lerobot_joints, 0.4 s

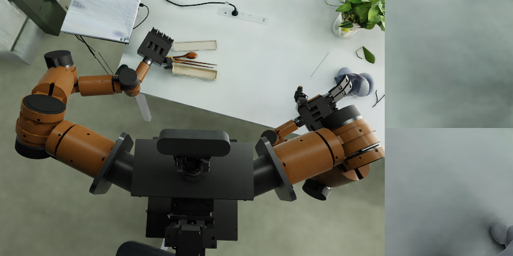R joints 85 -98 56 70 -105 -126 -44, 336 -550 117, 78 0 -62, 0 100 0, 150, tips -94 -46 167, -184 -207 115, -160 -231 112, -38 -91 42, -19 -109 35. L joints -130 -64 -25 94 44 -58 102, 557 166 28, 12 2 -99, 98 18 13, 36, tips -96 78 145, -94 112 148, -70 129 146, -37 90 42, -19 109 34. Camera -143 -5 1248, 24 1 -97, 3 -100 -1
{"right_j1.pos": 85.0, "right_j2.pos": -98.4, "right_j3.pos": 55.7, "right_j4.pos": 70.0, "right_j5.pos": -105.3, "right_j6.pos": -125.7, "right_j7.pos": -44.1, "right_grip.pos": 100, "right_thumb_x.pos": -94.0, "right_thumb_y.pos": -45.7, "right_thumb_z.pos": 167.0, "right_index_x.pos": -184.1, "right_index_y.pos": -206.9, "right_index_z.pos": 115.4, "right_middle_x.pos": -160.0, "right_middle_y.pos": -230.5, "right_middle_z.pos": 111.5, "right_ring_x.pos": -37.6, "right_ring_y.pos": -90.7, "right_ring_z.pos": 42.1, "right_little_x.pos": -19.1, "right_little_y.pos": -109.1, "right_little_z.pos": 34.6, "left_j1.pos": -130.2, "left_j2.pos": -64.4, "left_j3.pos": -24.8, "left_j4.pos": 93.8, "left_j5.pos": 44.4, "left_j6.pos": -57.8, "left_j7.pos": 101.8, "left_grip.pos": 24, "left_thumb_x.pos": -96.0, "left_thumb_y.pos": 77.8, "left_thumb_z.pos": 145.3, "left_index_x.pos": -93.7, "left_index_y.pos": 111.9, "left_index_z.pos": 147.5, "left_middle_x.pos": -69.7, "left_middle_y.pos": 129.4, "left_middle_z.pos": 146.3, "left_ring_x.pos": -37.0, "left_ring_y.pos": 90.4, "left_ring_z.pos": 41.9, "left_little_x.pos": -18.7, "left_little_y.pos": 109.2, "left_little_z.pos": 34.2}

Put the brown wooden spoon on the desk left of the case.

{"right_j1.pos": 85.0, "right_j2.pos": -98.4, "right_j3.pos": 55.7, "right_j4.pos": 70.0, "right_j5.pos": -105.3, "right_j6.pos": -125.7, "right_j7.pos": -44.1, "right_grip.pos": 100, "right_thumb_x.pos": -94.0, "right_thumb_y.pos": -45.5, "right_thumb_z.pos": 167.1, "right_index_x.pos": -183.6, "right_index_y.pos": -206.6, "right_index_z.pos": 116.0, "right_middle_x.pos": -160.0, "right_middle_y.pos": -230.5, "right_middle_z.pos": 111.6, "right_ring_x.pos": -37.9, "right_ring_y.pos": -90.8, "right_ring_z.pos": 41.7, "right_little_x.pos": -19.3, "right_little_y.pos": -109.3, "right_little_z.pos": 34.2, "left_j1.pos": -129.8, "left_j2.pos": -64.7, "left_j3.pos": -24.8, "left_j4.pos": 93.1, "left_j5.pos": 45.1, "left_j6.pos": -57.5, "left_j7.pos": 101.3, "left_grip.pos": 23, "left_thumb_x.pos": -96.0, "left_thumb_y.pos": 77.9, "left_thumb_z.pos": 145.1, "left_index_x.pos": -93.7, "left_index_y.pos": 112.0, "left_index_z.pos": 147.6, "left_middle_x.pos": -70.0, "left_middle_y.pos": 129.7, "left_middle_z.pos": 146.4, "left_ring_x.pos": -37.3, "left_ring_y.pos": 90.8, "left_ring_z.pos": 41.7, "left_little_x.pos": -19.0, "left_little_y.pos": 109.4, "left_little_z.pos": 33.9}
